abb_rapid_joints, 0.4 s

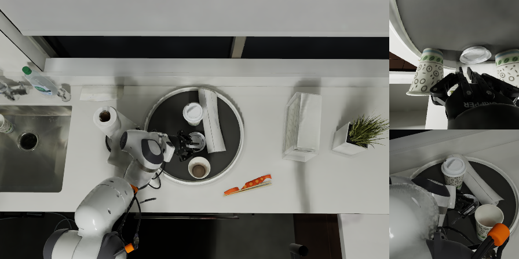R joints 18 35 -27 -107 -57 139 119, 665 -201 82, 17 -75 -64, 98 21 0, 21. Camera 359 -236 1389, 28 4 -96, 12 -99 0
MoveAbsJ [18.3,34.7,-27.0,-106.7,-56.7,138.9,118.8], vmax, fine, tool0;
g_MoveTo 20.7;

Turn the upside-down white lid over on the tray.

MoveAbsJ [18.6,34.7,-27.2,-107.9,-57.6,139.4,120.1], vmax, fine, tool0;
g_MoveTo 19.8;
